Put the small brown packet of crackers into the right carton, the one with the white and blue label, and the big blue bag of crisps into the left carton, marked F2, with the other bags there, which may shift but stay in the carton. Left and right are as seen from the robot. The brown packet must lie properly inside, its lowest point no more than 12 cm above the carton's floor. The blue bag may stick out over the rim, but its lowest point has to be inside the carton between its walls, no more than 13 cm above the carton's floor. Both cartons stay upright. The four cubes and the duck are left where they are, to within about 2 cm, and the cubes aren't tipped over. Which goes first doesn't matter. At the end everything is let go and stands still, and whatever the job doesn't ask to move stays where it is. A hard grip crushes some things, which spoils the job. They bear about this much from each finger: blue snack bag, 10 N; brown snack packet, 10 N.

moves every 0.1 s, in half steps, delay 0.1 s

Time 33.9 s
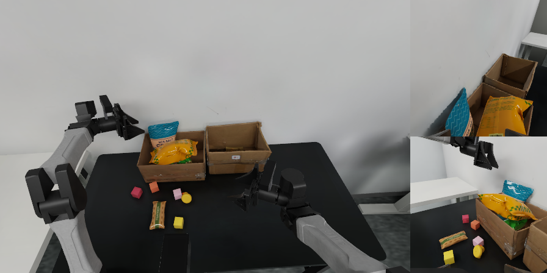C546 R515661341412515544545501589074 L427644410583523551553496415073

L500482498
L500492500
hold
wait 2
R474510493496510496500
R447522486492518494500
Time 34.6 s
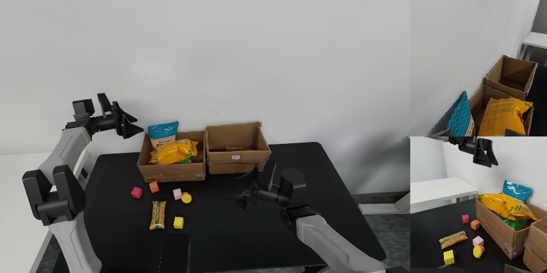C546 R514661342412515546546501589074 L427641409583522552553498415073

R427532479488526493500
R450528490488526495500
R456528498486534493500
R448528498486536493500
R432534491484536493500 L500504502
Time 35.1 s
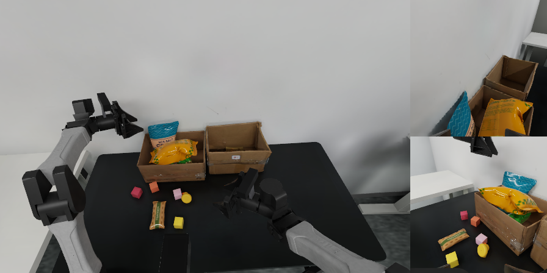C546 R500666336418523553555503584074 L427641409583522552553499415073

R454530502486532495500 L500506500
R456528508488538495500 L500506500
R444518507490538494500 L500508502
R424518497488538495500 L500508502
R444506507492532498500 L500508502
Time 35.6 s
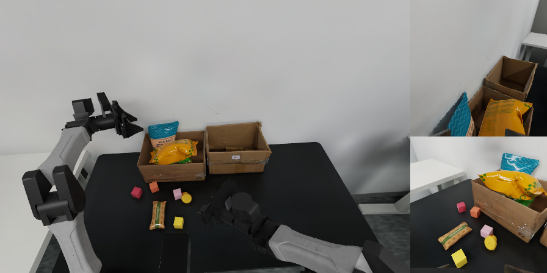C546 R487674332430534562568505574074 L427640409583522552553499415073

R446508506492534498500 L500508502
R440514503490536496500 L500508502
R420520492488536495500 L500508502
R440512495490530498500 L500508502
R440510497492532500500 L500506502
